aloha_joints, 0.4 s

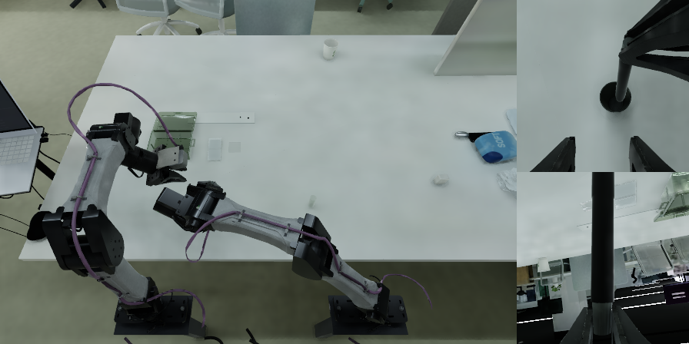R joints 70 137 133 -63 54 -106, 308 142 204, 83 -6 -55, 18 97 17, 11. L joints 5 98 90 -79 42 91, 328 225 233, 11 -66 -74, -99 -7 -8, 30. Camera -106 4 940, 53 0 -85, 0 -100 0
[0.083, 1.704, 1.579, -1.375, 0.727, 1.583, 0.33, 1.223, 2.394, 2.325, -1.103, 0.936, -1.847, 0.12]

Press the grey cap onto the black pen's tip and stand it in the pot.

[0.091, 1.728, 1.569, -1.443, 0.694, 1.595, 0.33, 1.230, 2.415, 2.347, -1.141, 0.980, -1.862, 0.00]
